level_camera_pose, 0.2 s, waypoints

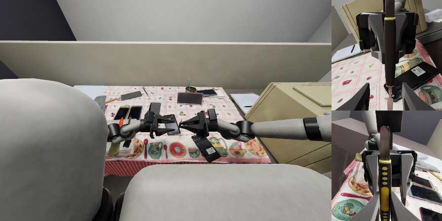R 68 345 266, -100 1 -1, -1 -33 94, 11. L 29 366 279, 100 0 -1, -1 35 -94, 33. Base. Camera 508, 0 70 71, 100 0 0
R517586316400501499499467594011 L507592320600500499499535406033 B500500500

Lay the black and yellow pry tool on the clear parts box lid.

R517586316400501499499467594000 L510591320600500500500534406034
